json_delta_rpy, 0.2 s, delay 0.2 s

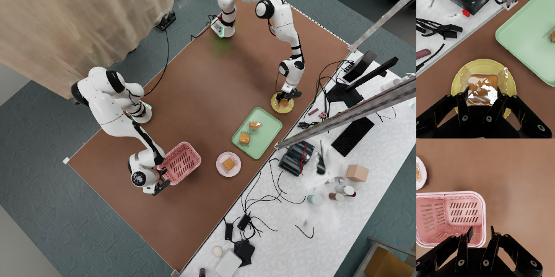R 478 -749 198, 0 5 -100, -16 -99 -5, 51. L 787 299 39, 25 -22 -94, -67 -74 0, 71. Camera 724 -554 1405, -14 16 -98, 75 66 0

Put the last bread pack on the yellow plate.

{"right": {"position": {"x": -0.5, "y": -0.2, "z": 0.0}}, "left": {"position": {"x": -1.0, "y": 0.6, "z": 0.1}, "rotation": {"roll": 0.1, "pitch": 0.3, "yaw": 0.1}, "grip": 0.41}}
